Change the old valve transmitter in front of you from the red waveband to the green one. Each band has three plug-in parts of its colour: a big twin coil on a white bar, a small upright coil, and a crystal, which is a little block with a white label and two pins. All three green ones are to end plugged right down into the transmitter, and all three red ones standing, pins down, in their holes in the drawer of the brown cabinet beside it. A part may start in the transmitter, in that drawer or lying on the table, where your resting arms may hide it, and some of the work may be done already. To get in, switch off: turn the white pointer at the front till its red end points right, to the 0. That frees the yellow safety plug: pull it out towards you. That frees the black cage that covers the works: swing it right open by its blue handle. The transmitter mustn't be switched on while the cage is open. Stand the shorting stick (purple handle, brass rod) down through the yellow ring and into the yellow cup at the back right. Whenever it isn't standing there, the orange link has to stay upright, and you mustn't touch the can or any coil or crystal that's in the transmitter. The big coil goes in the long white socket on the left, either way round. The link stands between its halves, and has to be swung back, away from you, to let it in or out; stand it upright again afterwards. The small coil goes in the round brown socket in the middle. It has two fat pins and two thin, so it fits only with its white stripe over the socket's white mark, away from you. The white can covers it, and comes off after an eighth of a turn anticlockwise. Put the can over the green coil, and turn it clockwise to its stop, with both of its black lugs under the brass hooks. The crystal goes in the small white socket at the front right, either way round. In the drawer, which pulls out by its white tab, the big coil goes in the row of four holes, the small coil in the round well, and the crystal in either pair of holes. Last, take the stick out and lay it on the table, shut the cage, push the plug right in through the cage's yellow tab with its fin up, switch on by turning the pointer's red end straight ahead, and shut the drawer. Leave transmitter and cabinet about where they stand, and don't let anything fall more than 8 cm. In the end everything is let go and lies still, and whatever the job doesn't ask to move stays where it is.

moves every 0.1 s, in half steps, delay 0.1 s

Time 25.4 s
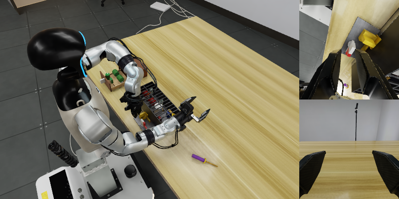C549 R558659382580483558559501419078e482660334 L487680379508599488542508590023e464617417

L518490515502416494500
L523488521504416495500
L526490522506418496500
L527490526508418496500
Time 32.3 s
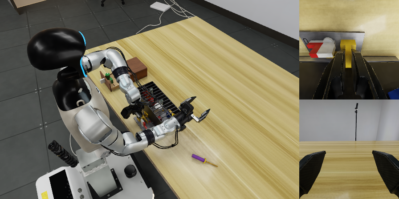C549 R558659382580483558559501419078e482660334 L490690385512599507445501583008e461628418

L495498496
L497500497
hold
hold
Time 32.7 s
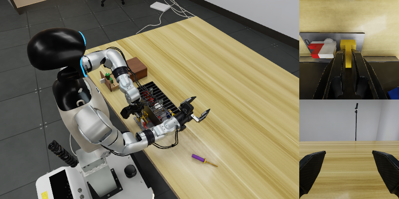C549 R558659382580483558559501419078e482660334 L490689385512599506445502584008e461628418

hold
L502498501
L506496502
L506496502
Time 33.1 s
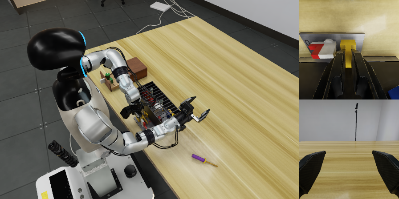C549 R558659382580483558559501419078e482660334 L490689385512599506446501584008e461628418

L506496502
L504496501
L504498501
L504498501
L504498501
L504498501
L504498501
L504498501
L504498501
L504498501
L504498501
L504498501
L504496501
L506496502
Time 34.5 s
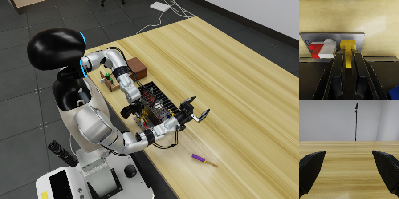C549 R558659382580483558559501419078e482660334 L490689385511599506446501584008e462628418

L506496502
L506498502
L506498502
L504498501
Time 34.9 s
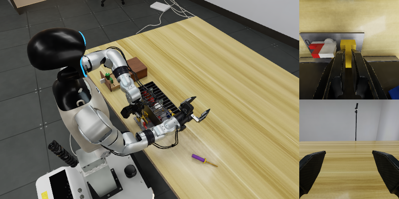C549 R558659382580483558559501419078e482660334 L490689385510599506446501584008e462628418

L506498502
L506498502
L506498502
L506498502
L506498502
L504498501
L504498501
L504498501
L504498501
L499502502
L496506501
L495508502
L495506502
L495504502
